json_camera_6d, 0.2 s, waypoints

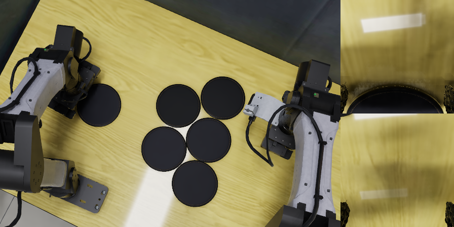R 255 36 978, 0 20 98, 44 -88 18, 94. L -229 -49 1078, 0 20 98, 48 -86 18, 94. Camera 1059, 0 -21 -98
{"right": {"position": [0.255, 0.036, 0.978], "rotation": [-0.896, -0.435, 0.094, 0.445, -0.877, 0.179], "gripper": 0.094}, "left": {"position": [-0.229, -0.049, 1.078], "rotation": [-0.878, -0.468, 0.102, 0.479, -0.860, 0.176], "gripper": 0.094}}

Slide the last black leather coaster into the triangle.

{"right": {"position": [0.255, 0.036, 0.978], "rotation": [-0.896, -0.435, 0.093, 0.445, -0.877, 0.181], "gripper": 0.094}, "left": {"position": [-0.227, -0.048, 1.078], "rotation": [-0.880, -0.464, 0.102, 0.475, -0.862, 0.176], "gripper": 0.094}}
